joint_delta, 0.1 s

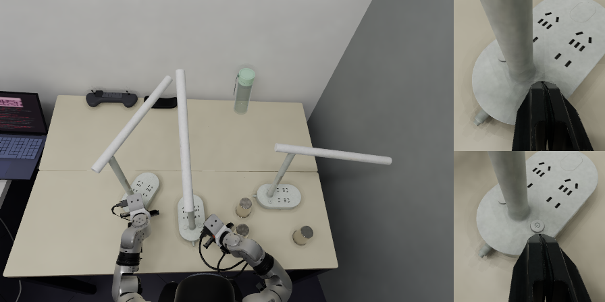R joints -32 -32 26 -32 53 69 -8, 276 -21 63, 53 58 -62, 73 -68 0, 0. L joints -29 32 2 2 -52 55 35, 381 216 45, 76 20 -62, 25 -97 0, 0. Camera 4 0 1023, 52 -10 -85, -7 -99 8

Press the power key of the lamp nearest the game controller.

L509497488513512479483500
